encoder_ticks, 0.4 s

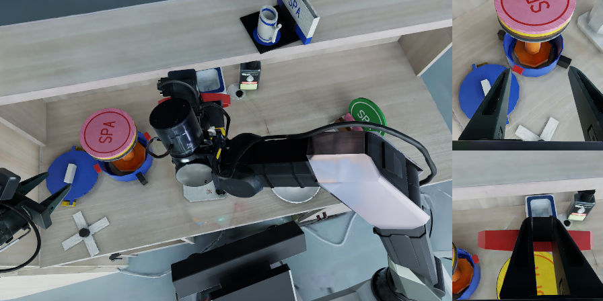R joints 55 119 -95 -14 -68 10, 442 -34 320, 91 -21 -35, -22 -98 0, 14. L joints 9 92 -43 -22 -46 33, 392 278 222, 62 -61 -50, -71 -70 -1, 50. Camera 140 0 792, 34 -12 -93, -32 -95 0
2679,3401,971,1887,1276,2161,14,2155,3096,1558,1794,1523,2420,50

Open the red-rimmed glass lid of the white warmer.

2595,3474,764,1989,1356,2129,10,2155,3096,1558,1794,1523,2420,51
